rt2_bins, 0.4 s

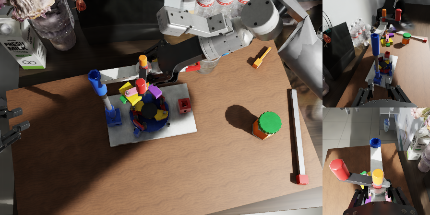R 475 -15 375, 5 87 -49, 100 -5 0, 32. L 422 242 390, 32 -87 -38, -94 -34 0, 24. Camera 169 19 1042, 31 -7 -95, -23 -97 0

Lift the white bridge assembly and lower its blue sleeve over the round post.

0 128 128 122 128 128 128 183 128 128 128 128 128 128 168
